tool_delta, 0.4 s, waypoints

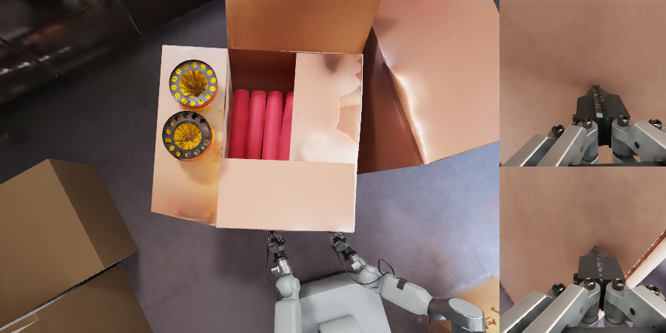R 372 1379 -175, -53 38 76, 70 -32 64, 0. L 104 1369 -166, -22 38 90, 84 -40 37, 0. Camera 1794, 0 100 8, 100 0 0

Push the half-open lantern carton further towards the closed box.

R500496499501500500500 L499495498501500500500
